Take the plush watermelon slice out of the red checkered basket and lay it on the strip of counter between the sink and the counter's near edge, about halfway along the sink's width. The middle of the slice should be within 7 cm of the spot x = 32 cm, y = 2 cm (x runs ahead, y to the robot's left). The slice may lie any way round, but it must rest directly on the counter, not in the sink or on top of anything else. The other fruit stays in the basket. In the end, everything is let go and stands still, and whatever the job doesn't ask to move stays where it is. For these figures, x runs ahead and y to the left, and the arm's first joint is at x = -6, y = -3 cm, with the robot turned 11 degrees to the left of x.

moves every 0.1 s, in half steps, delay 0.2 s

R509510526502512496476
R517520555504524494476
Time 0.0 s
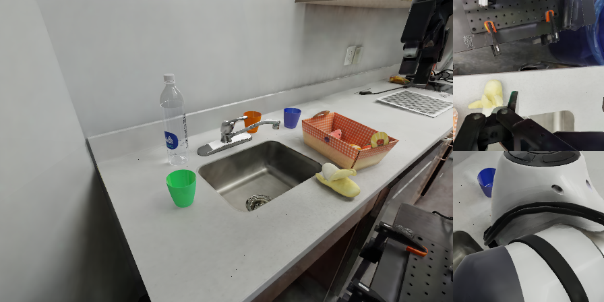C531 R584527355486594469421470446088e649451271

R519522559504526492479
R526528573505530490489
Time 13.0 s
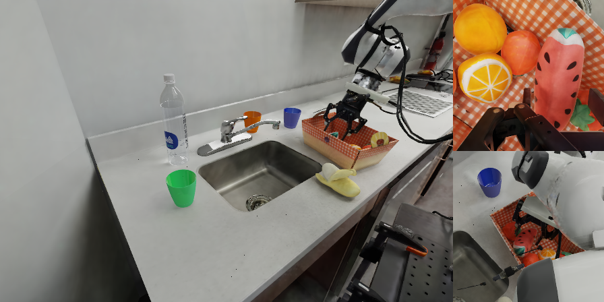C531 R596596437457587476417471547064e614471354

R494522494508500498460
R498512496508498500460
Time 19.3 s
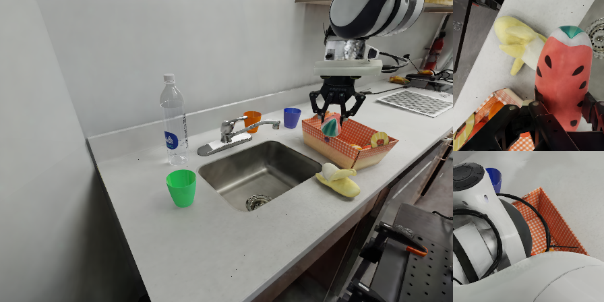C531 R574569398504599491409507540042e614445309

R464516424
R466520424506500500490
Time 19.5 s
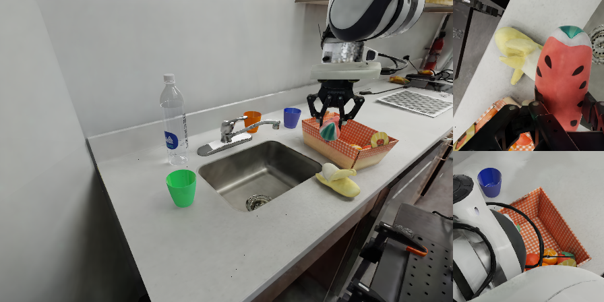C531 R572569394505599491409508540042e615444307

R466526420506500498490
R461532414
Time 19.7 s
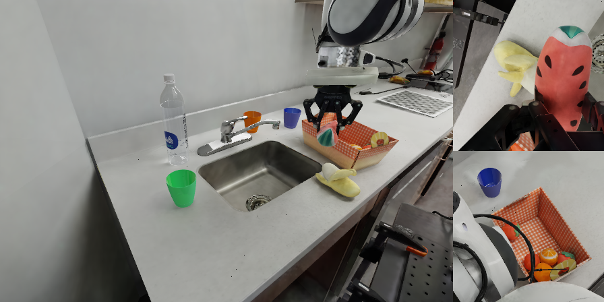C531 R568571388507599491409510540042e615444305

R468528428506500498490
R470536430
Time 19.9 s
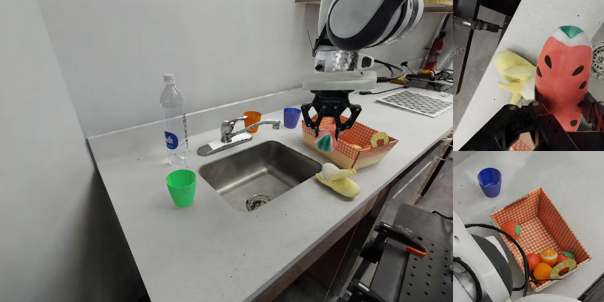C531 R566572384508599491409511540042e615444304

R472546430504500498490
R468556426504500498490
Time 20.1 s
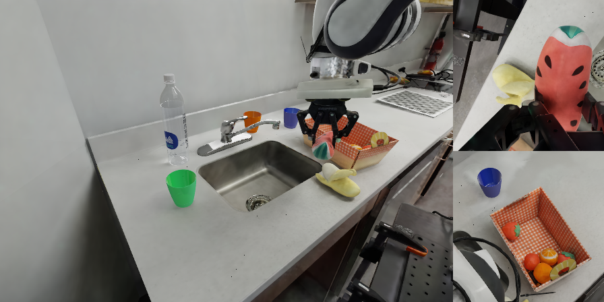C531 R562575378510599491409513539042e615444303

R473550440
R477564451
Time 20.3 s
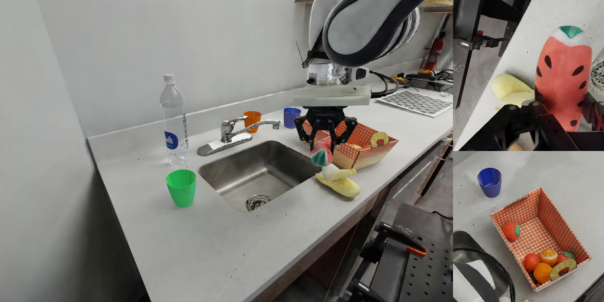C531 R561577375511599491409513539042e614444303

R482578459
R486586463504502500490
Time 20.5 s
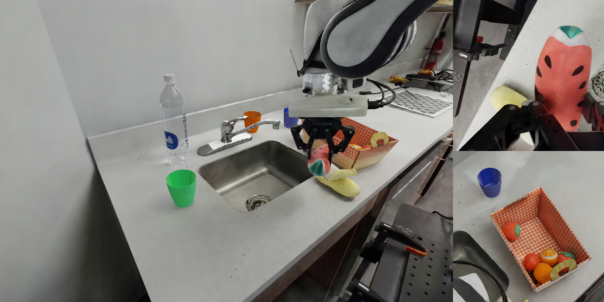C531 R558581369512599491409515539042e612444303

R490576467
R491568476
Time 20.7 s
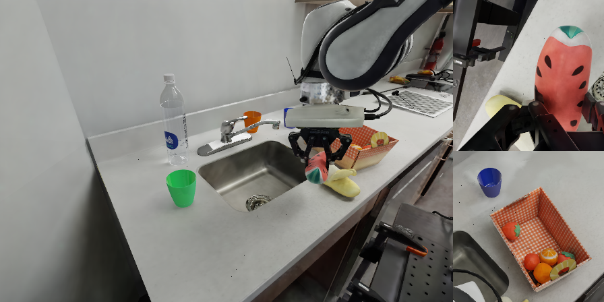C531 R557585367512599492409515539042e610444305

R493560484
R495552488
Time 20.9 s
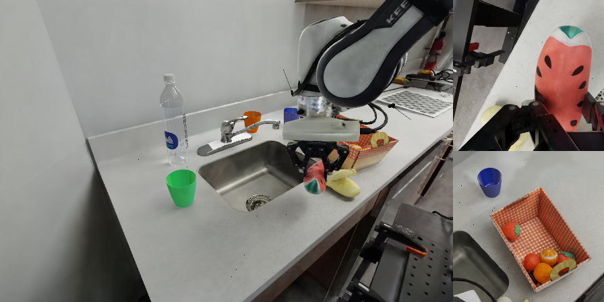C531 R556590365513599492409515539042e608445307

R497546488
R499540488
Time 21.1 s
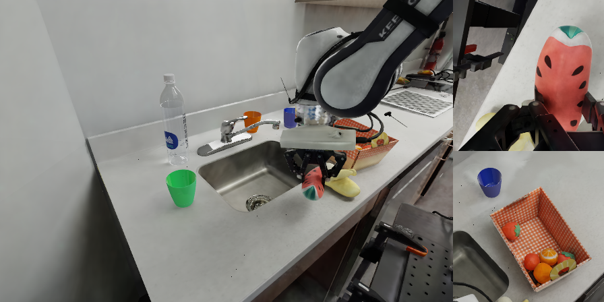C531 R555595365514599492409516539042e604446310

R499530488
R499526488
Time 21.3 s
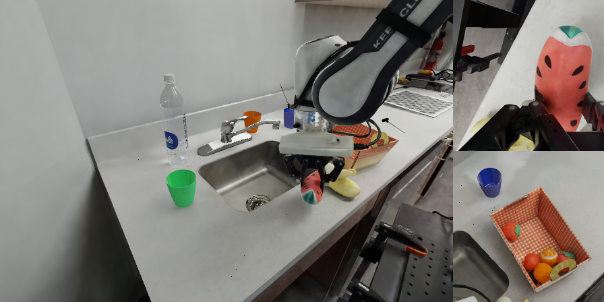C531 R555598364514599491409516539042e602447312

R499524488
R499524490
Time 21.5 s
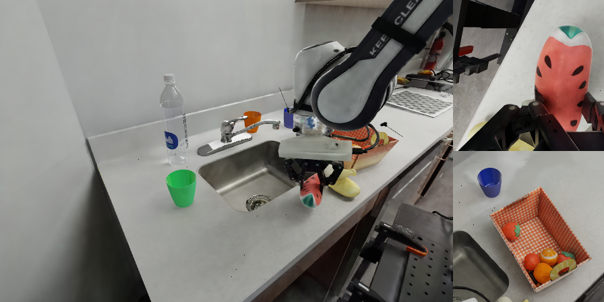C531 R555600364514599491409516539042e601448313

R499526490
R499522490
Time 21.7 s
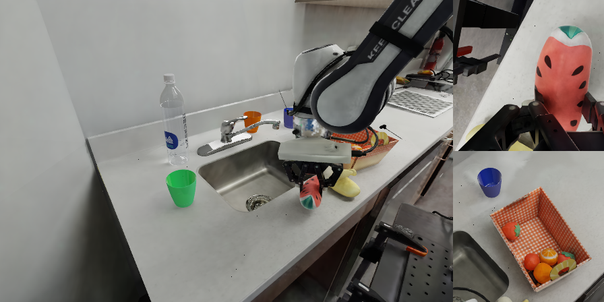C531 R555601364514599491409516539042e600448314

R499516490
R499510490
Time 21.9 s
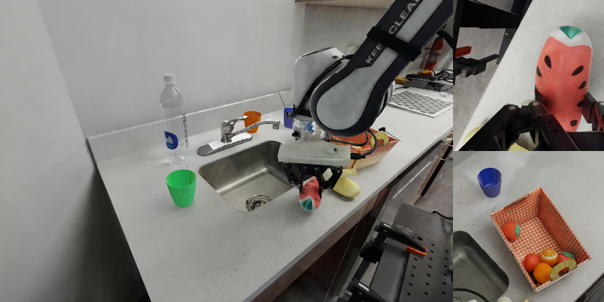C531 R555603364514599491409516539042e599449315

R499506490
R498504492
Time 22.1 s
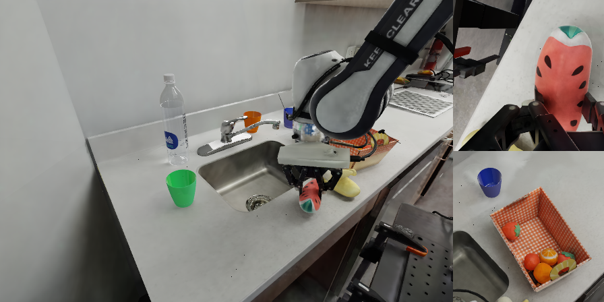C531 R555604364514599491409516539042e599449316

R501504490
R504502492
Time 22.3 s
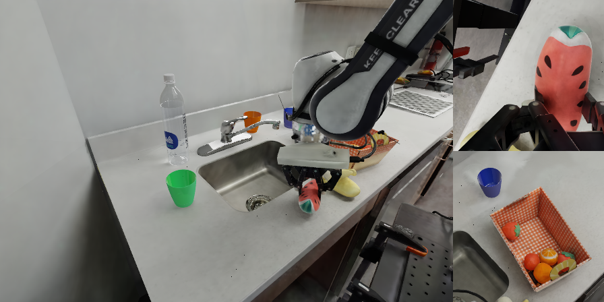C531 R555604364513599492409515539042e598449316

R506500494
R508498496
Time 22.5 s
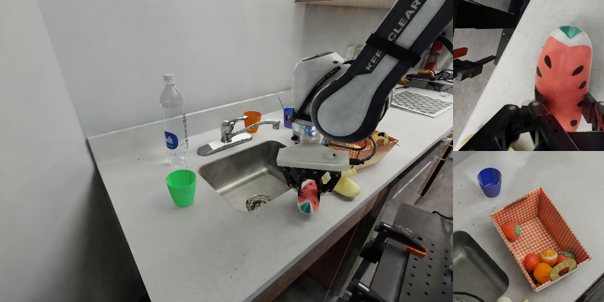C531 R554604363513599493409514540042e598449315

R508498496
R506498498
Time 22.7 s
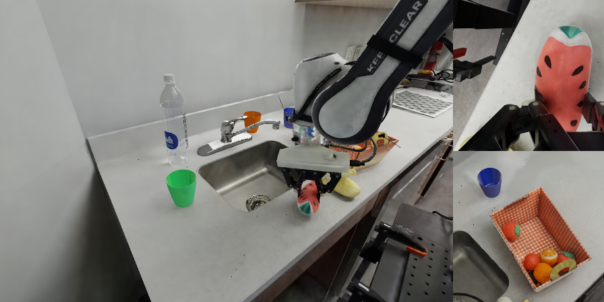C531 R554605363512599493409514540042e598449315

R504498498
hold
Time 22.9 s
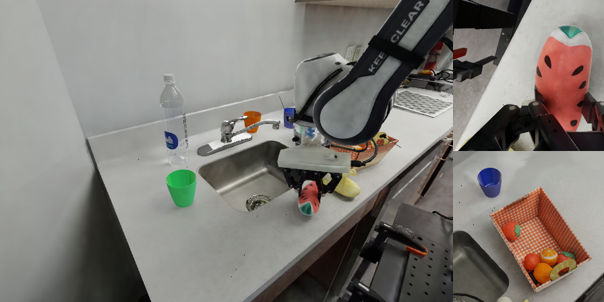C531 R555605363512599493409514540042e598449315

hold
hold
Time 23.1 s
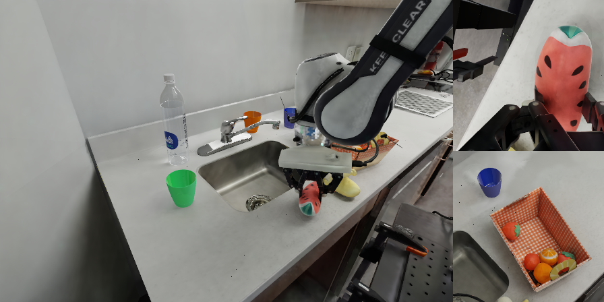C531 R555604363512599493409514540042e599449315

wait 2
R500498502500498500528
R500498502500498500528
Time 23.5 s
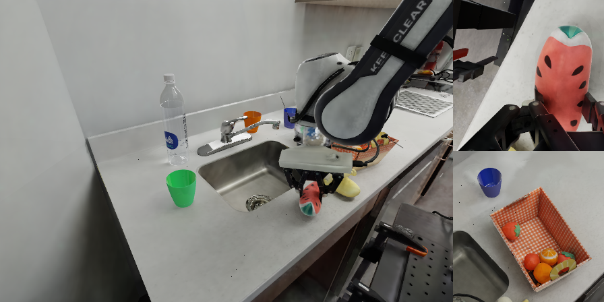C531 R555604363512599493409514540042e599449315

R500498502500500500528
R498498502500500500521
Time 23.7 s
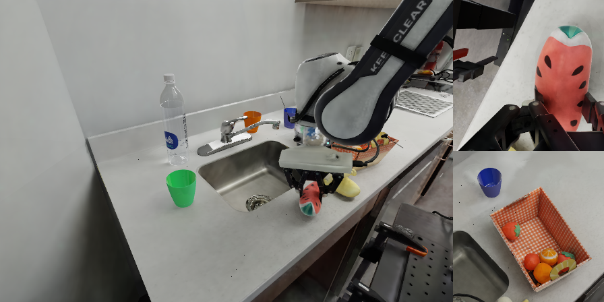C531 R555604363512599493409514540046e599449315

R498498502500500500512
hold
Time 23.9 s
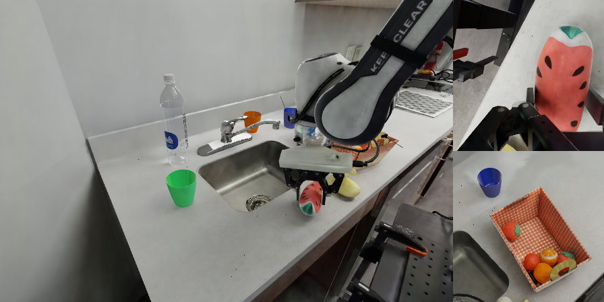C531 R555604363512599493409514540063e599449315

hold
hold
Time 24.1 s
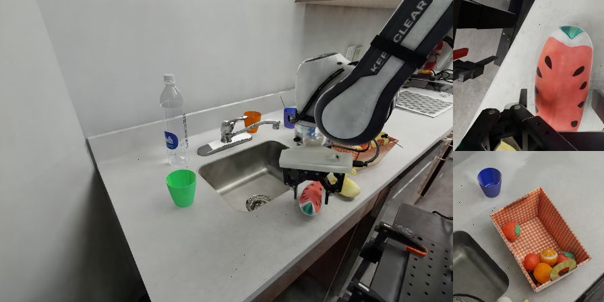C531 R555604363512599493409514540071e599449315

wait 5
R502472496498500500518
R506444494498500500518
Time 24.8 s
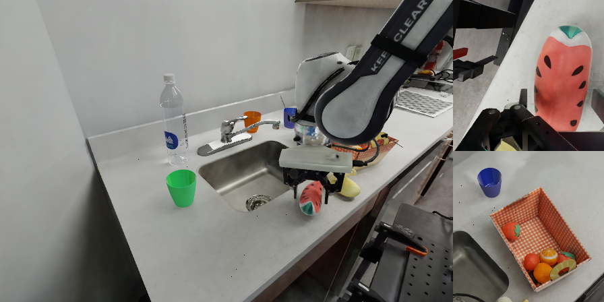C531 R555604363512599493409514540070e599449315

R509400490498500500515
R511366487500500502506
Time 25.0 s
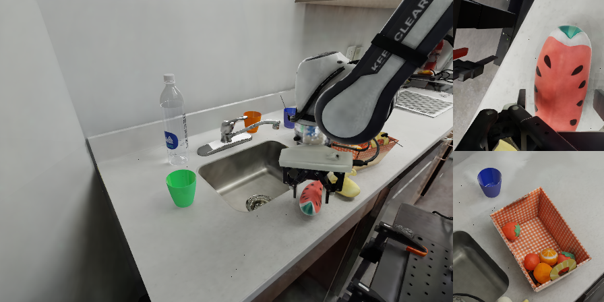C531 R555603363512599493409514540078e600448314

R511342487
R511332485
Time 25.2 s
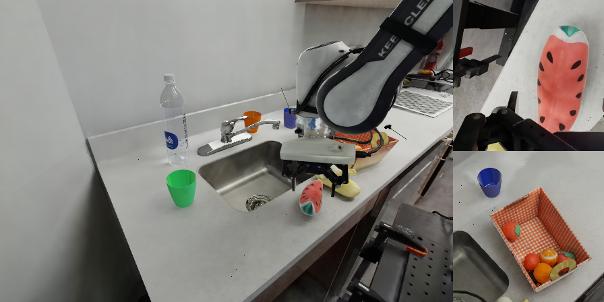C531 R555599363513599493410515540088e602447312

R509378484
R505428486
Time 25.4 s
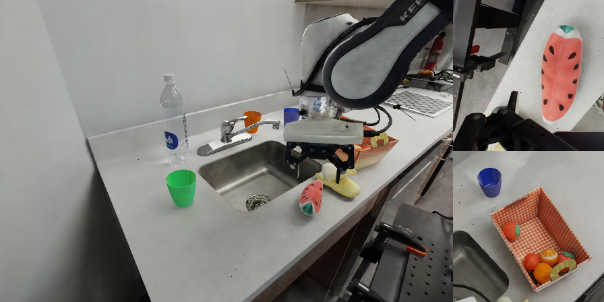C531 R556589363513599493410515540088e609444305

R503474488
R503504490
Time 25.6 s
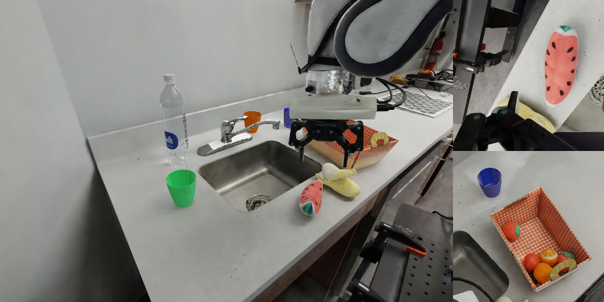C531 R556577362512599494410514541088e618443297

R503514490494498498500
R500512492
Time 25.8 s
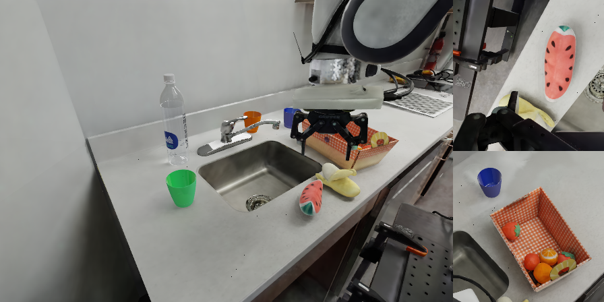C531 R557572362511599495410512541088e621443294

R498506496
R496502500
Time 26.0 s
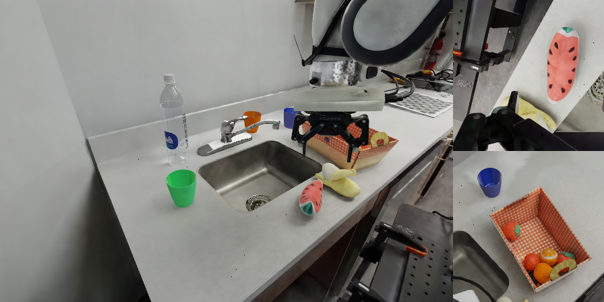C531 R557573361512599495409513540088e621443294

R494498502
R496496504
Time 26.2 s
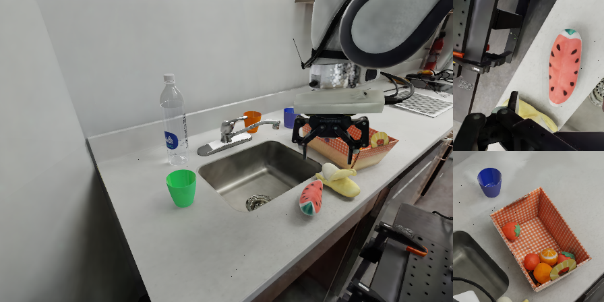C531 R558574360513599493409514540088e620443295

R496496504
R496496504
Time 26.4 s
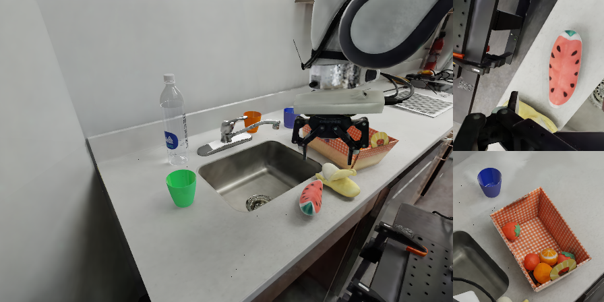C531 R557574360512599493409514540088e620443295

R496496504
R498498502
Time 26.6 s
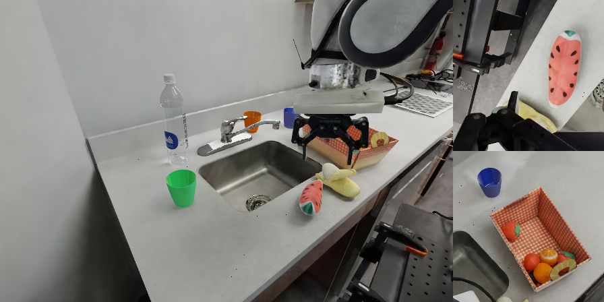C531 R557574360512599493409514540088e620443295

hold
hold
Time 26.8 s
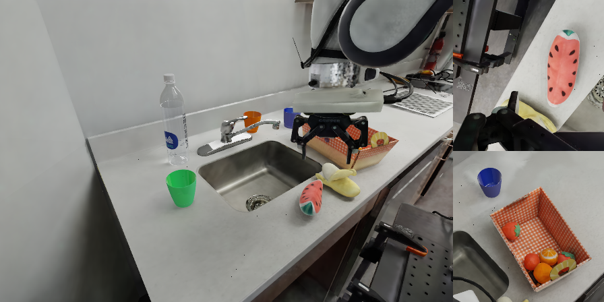C531 R557574361512599493409514540088e620443295

hold
hold
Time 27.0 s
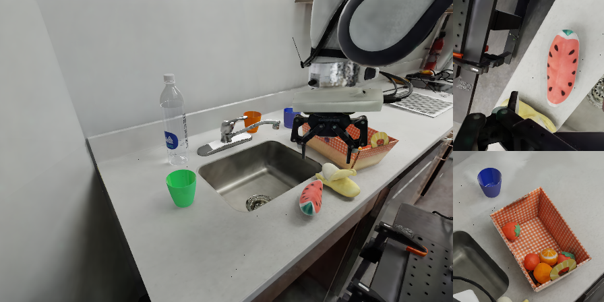C531 R557574361512599493409514540088e620443295

hold
hold
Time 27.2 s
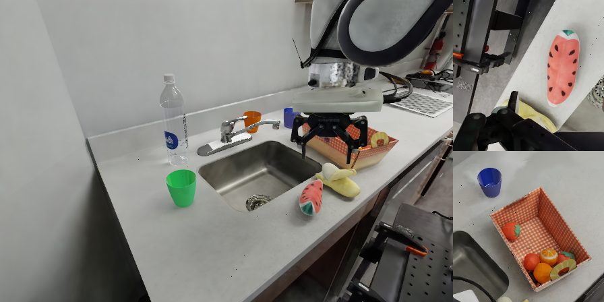C531 R557574361512599493409514540088e620443295

hold
hold
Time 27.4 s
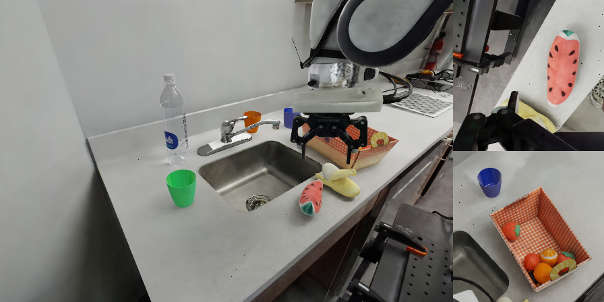C531 R557574361512599493409514540088e620443295

hold
hold
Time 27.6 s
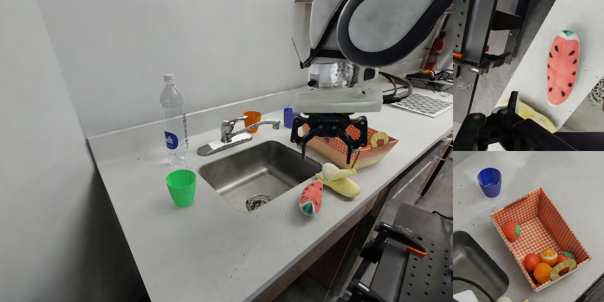C531 R557574361512599493409514540088e620443295

hold
hold
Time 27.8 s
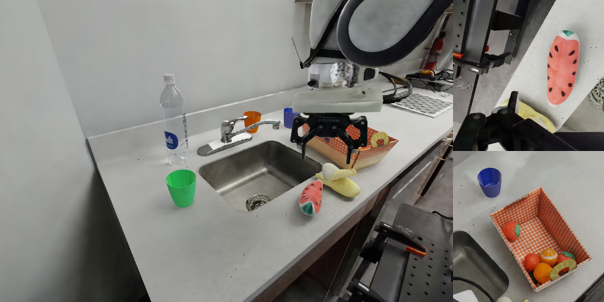C531 R557574361512599493409514540088e620443295

hold
hold
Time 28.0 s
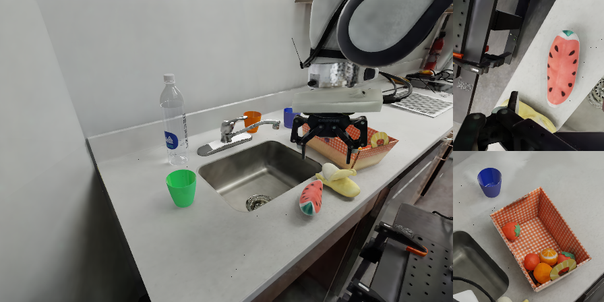C531 R557574361512599493409514540088e620443295

done
